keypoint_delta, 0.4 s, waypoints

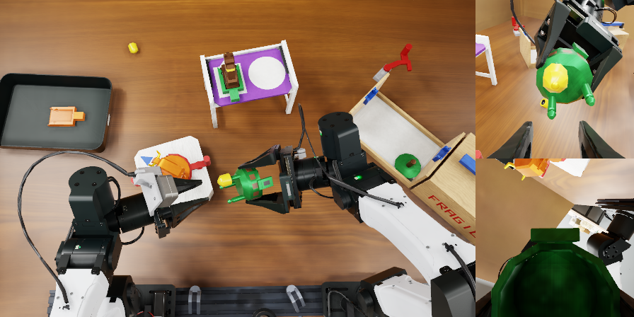R 20 724 182, -96 26 -10, 22 49 -84, 64. L -71 711 162, 92 20 34, 36 -10 -93, 34. Camera 903, 0 95 30, 100 0 0

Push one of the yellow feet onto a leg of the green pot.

R500500500502505489497494509 L500490502503497492503491502
